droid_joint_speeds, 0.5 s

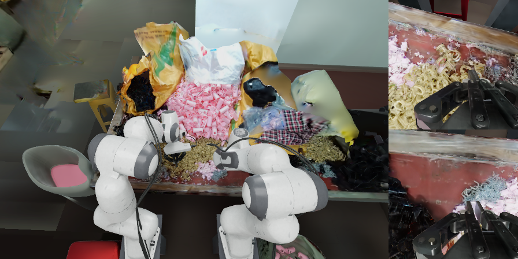R joints 4 -13 -2 -166 -1 148 1, 319 -229 98, -10 1 -100, -3 100 1, 11. L joints -15 12 -4 -136 -16 122 -21, 343 77 87, -48 -9 -87, -21 98 2, 1. Camera -143 2 1241, 54 -2 -84, -1 -100 2

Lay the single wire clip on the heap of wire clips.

[0.19, 0.33, 0.18, 0.25, 0.09, 0.08, 0.29, 1.00, 0.21, 0.08, 0.20, -0.01, 0.19, 0.02, 0.29, 1.00]
